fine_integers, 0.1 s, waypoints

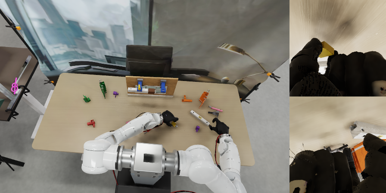R 371 -480 45, 44 56 -70, -79 61 -1, 34, tips -27 -129 205, -20 -168 199, -21 -125 110, -6 -125 109, 8 -117 98. L 356 -186 44, -33 -50 -80, 83 -55 0, 24, tips -13 126 205, -3 158 197, -19 123 108, -9 124 93, 8 116 92. Camera -135 20 1262, 50 2 -86, 7 -100 2
37093,-48030,4547,-10543,21430,4372,3398,-2678,-12930,20514,-2046,-16850,19927,-2088,-12478,11036,-579,-12503,10932,815,-11733,9822,35615,-18627,4400,23973,12875,-8059,2378,-1297,12562,20526,-341,15793,19710,-1925,12305,10806,-906,12403,9349,754,11564,9238

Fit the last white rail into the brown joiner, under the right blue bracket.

37444,-47486,3796,-10533,21426,4378,3692,-2635,-12954,20505,-2015,-16805,19908,-2089,-12479,11035,-581,-12504,10929,810,-11736,9814,35556,-18663,4457,23825,12986,-8134,0,-1301,12559,20528,-348,15806,19718,-1926,12306,10805,-906,12404,9349,752,11566,9235
